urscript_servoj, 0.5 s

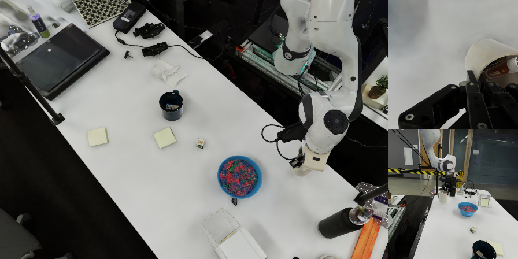R joints 4 20 31 -128 -16 143 -24, 445 312 124, -1 0 -100, -94 33 1, 6. Camera 1008 279 1188, -35 -30 -89, -66 75 0
servoj([0.0659, 0.3410, 0.5326, -2.2272, -0.2856, 2.5030, -0.4168])
rq_move(238)

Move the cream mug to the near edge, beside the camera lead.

servoj([0.0743, 0.3560, 0.5196, -2.2392, -0.3077, 2.5356, -0.4001])
rq_move(255)
